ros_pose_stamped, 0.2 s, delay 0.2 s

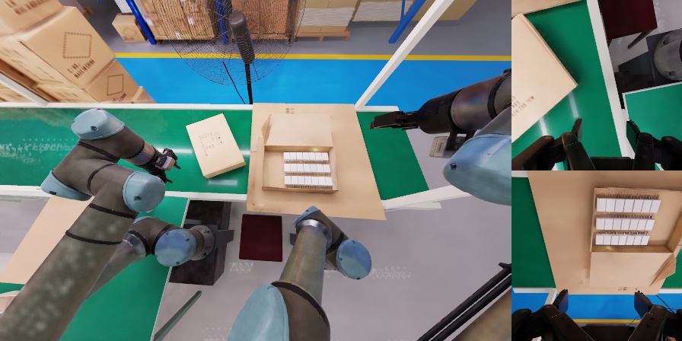R 375 -353 422, 48 2 -87, -2 100 1, 87. L 270 379 225, -2 1 -100, -97 23 2, 61. Camera 83 2 776, 37 5 -93, 5 -100 -4
right_pose: {position: {x: 0.3755, y: -0.3533, z: 0.4220}, orientation: {x: -0.006, y: 0.968, z: 0.009, w: 0.250}}
right_gripper: {position: 0.0873}
left_pose: {position: {x: 0.2698, y: 0.3787, z: 0.2255}, orientation: {x: 0.622, y: -0.783, z: -0.010, w: 0.002}}
left_gripper: {position: 0.0605}

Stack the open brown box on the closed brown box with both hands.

right_pose: {position: {x: 0.3824, y: -0.3544, z: 0.4065}, orientation: {x: -0.005, y: 0.973, z: 0.008, w: 0.231}}
right_gripper: {position: 0.0866}
left_pose: {position: {x: 0.3063, y: 0.2535, z: 0.2145}, orientation: {x: 0.650, y: -0.759, z: -0.007, w: 0.004}}
left_gripper: {position: 0.0538}
